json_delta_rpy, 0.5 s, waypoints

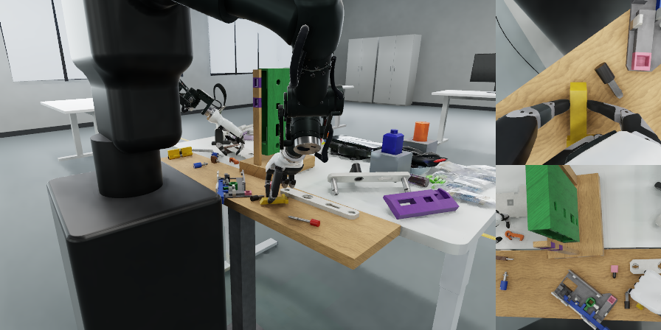R 244 -185 18, -23 12 -97, 49 87 0, 17, tips -3 117 203, -4 155 208, -13 120 143, -34 125 145, -52 130 146. L 394 221 29, -13 -23 -97, 86 -50 0, 33, tips 11 109 207, 12 162 211, 20 120 144, 41 126 145, 59 131 145. Camera -231 -769 348, 55 78 -30, 81 -58 -1

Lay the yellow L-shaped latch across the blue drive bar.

{"right": {"position": {"x": -24.1, "y": 51.8, "z": 34.1}, "rotation": {"roll": 0.1, "pitch": 0.2, "yaw": -1.7}, "grip": 0.00}, "left": {"position": {"x": 0.0, "y": 0.1, "z": 0.0}, "grip": 0.36, "thumb": {"thumb_x": 0.0, "thumb_y": 0.8, "thumb_z": -0.1}, "index": {"index_x": 0.0, "index_y": -0.8, "index_z": -0.3}}}
